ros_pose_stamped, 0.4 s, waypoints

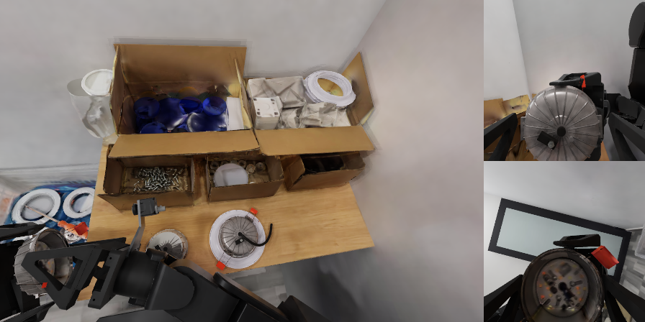R 301 53 152, 33 94 11, 25 2 -97, 81. L 291 73 151, 8 -86 50, -95 -22 -22, 98. Camera 237 -144 503, 47 -19 -86, -14 -98 14
right_pose: {position: {x: 0.3009, y: 0.0531, z: 0.1521}, orientation: {x: -0.666, y: 0.037, z: -0.210, w: 0.715}}
right_gripper: {position: 0.0814}
left_pose: {position: {x: 0.2907, y: 0.0732, z: 0.1515}, orientation: {x: 0.325, y: -0.380, z: 0.709, w: 0.496}}
left_gripper: {position: 0.0976}

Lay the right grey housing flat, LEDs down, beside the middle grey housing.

right_pose: {position: {x: 0.3010, y: 0.0530, z: 0.1521}, orientation: {x: -0.666, y: 0.037, z: -0.210, w: 0.715}}
right_gripper: {position: 0.0407}
left_pose: {position: {x: 0.2900, y: 0.0718, z: 0.1509}, orientation: {x: 0.325, y: -0.381, z: 0.708, w: 0.498}}
left_gripper: {position: 0.0958}
